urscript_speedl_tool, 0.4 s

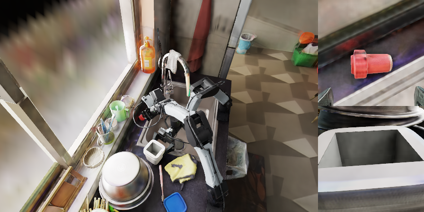R -3 923 525, -62 14 -77, -78 1 63, 89. L -65 892 759, -47 77 42, 67 1 74, 74. Camera 982, 0 74 68, 100 0 0

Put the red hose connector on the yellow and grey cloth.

speedl(in_tool([0.000, 0.000, 0.000, 0.00, 0.00, 0.00]), a=5) # right
rq_move(128) # right
speedl(in_tool([-0.001, 0.002, 0.088, 0.07, 0.00, -0.08]), a=5) # left
rq_move(63) # left
